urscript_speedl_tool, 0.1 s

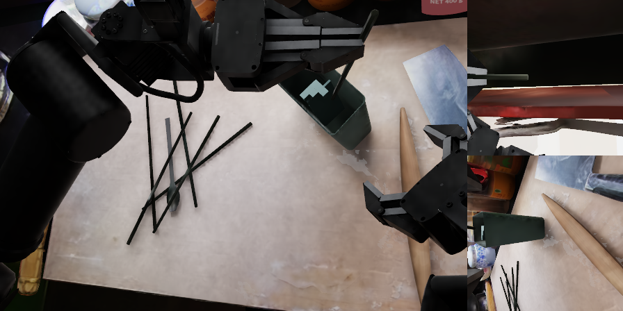R -25 561 140, -48 64 59, -77 1 -64, 81. L -56 420 223, 98 18 -9, -10 5 -99, 5. Camera 735, -36 89 27, 93 37 0

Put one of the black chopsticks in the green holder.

speedl(in_tool([0.000, 0.000, 0.000, 0.00, 0.00, 0.00]), a=5) # right
rq_move(59) # right
speedl(in_tool([-0.155, -0.005, -0.002, 0.00, 0.00, 0.00]), a=5) # left
rq_move(255) # left
